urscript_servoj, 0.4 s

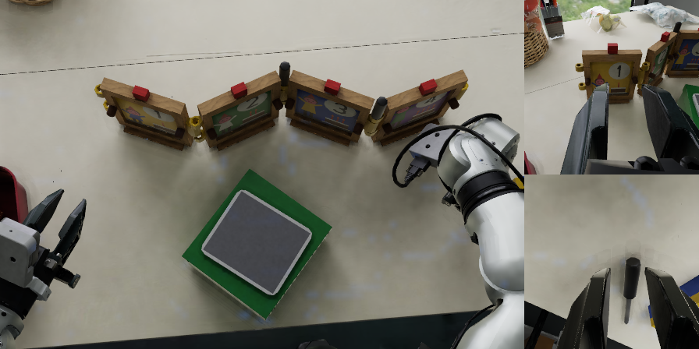R joints -84 -50 98 42 32 55 63, 296 -275 38, -12 -11 -99, 73 -68 -1, 25. L joints 19 57 37 -34 -66 28 -19, 280 217 200, 87 -44 -20, -45 -89 1, 25. Camera 85 14 946, 28 -2 -96, -6 -100 0
servoj([-1.4743, -0.8657, 1.7115, 0.7316, 0.5664, 0.9655, 1.0984]) # right
rq_move(178) # right
servoj([0.3284, 1.0009, 0.6466, -0.5855, -1.1467, 0.4856, -0.3271]) # left
rq_move(178) # left

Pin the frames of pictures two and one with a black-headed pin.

servoj([-1.4690, -0.8636, 1.7329, 0.7679, 0.5486, 0.9496, 1.1142]) # right
rq_move(175) # right
